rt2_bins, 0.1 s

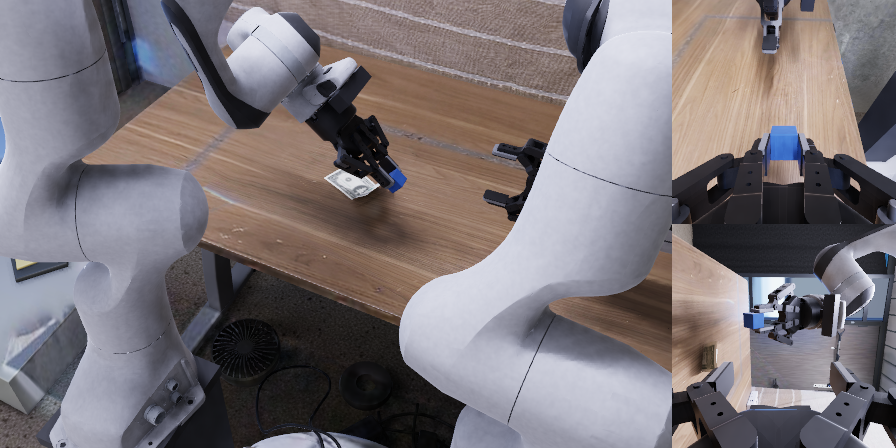R 450 -115 195, 0 100 1, 0 -1 100, 85. L 425 52 159, 0 -77 -64, -100 -2 1, 23. Camera -392 -235 864, 66 30 -69, 42 -91 0

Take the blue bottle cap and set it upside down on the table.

0 128 128 128 128 128 128 0 130 121 132 115 128 128 254
